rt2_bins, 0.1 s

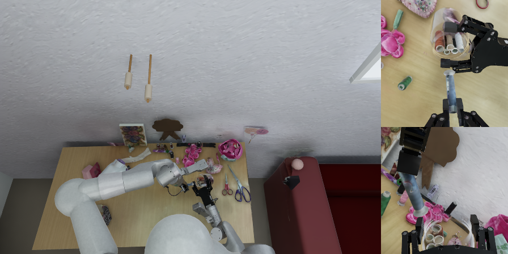R 379 -73 119, 95 31 4, 23 -79 57, 66. L 349 1 177, 10 -23 -97, -89 -45 2, 11. Camera 43 -19 1314, 48 -1 -88, -5 -100 -1

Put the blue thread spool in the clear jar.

0 128 128 128 128 128 128 94 130 124 129 134 131 128 255
